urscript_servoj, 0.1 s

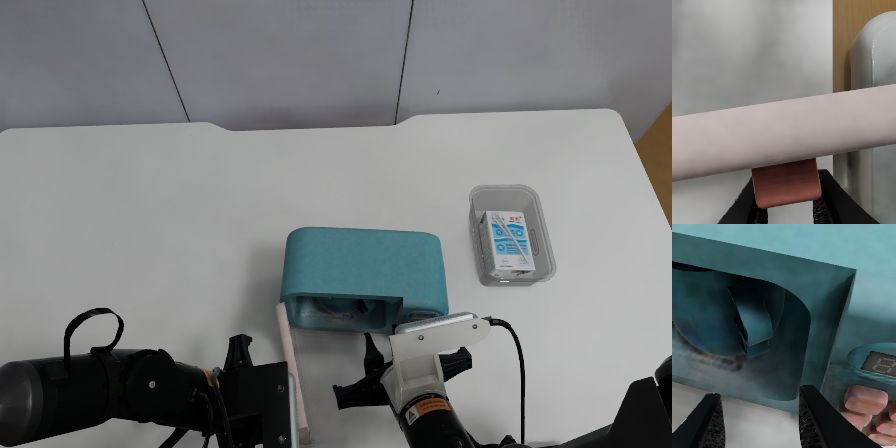R joints 85 98 -18 87 -57 -20, 185 -102 107, 79 19 -58, 22 -98 -2, 31. L joints -57 86 -29 -50 19 74, 100 33 98, -4 -49 -87, -100 -4 6, 19. Camera 11 -30 720, 49 -3 -87, -6 -100 0
servoj([1.4871, 1.7094, -0.3176, 1.5155, -0.9892, -0.3556]) # right
rq_move(176) # right
servoj([-1.0016, 1.5014, -0.5127, -0.8652, 0.3239, 1.2933]) # left
rq_move(206) # left

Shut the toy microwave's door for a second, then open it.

servoj([1.4861, 1.7247, -0.3077, 1.5158, -0.9901, -0.3599]) # right
rq_move(173) # right
servoj([-1.0077, 1.4967, -0.5068, -0.8750, 0.3047, 1.3048]) # left
rq_move(211) # left
